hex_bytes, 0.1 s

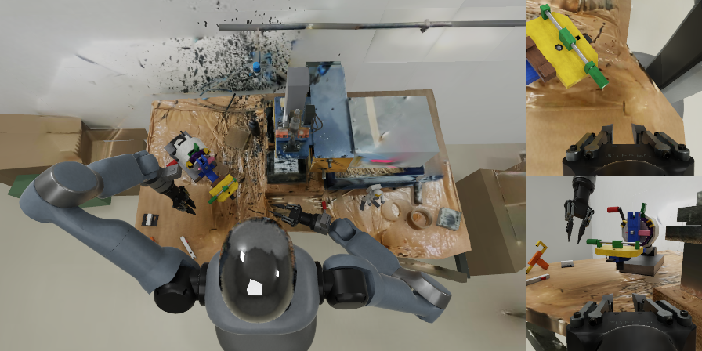R 21 1205 316, -92 16 35, 35 1 94, 27. L -291 1151 295, 38 88 -28, 8 -33 -94, 27. Camera 1283, -1 93 36, 100 1 0

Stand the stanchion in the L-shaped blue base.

800800800800800800BD67C48198127F47D389FBB1
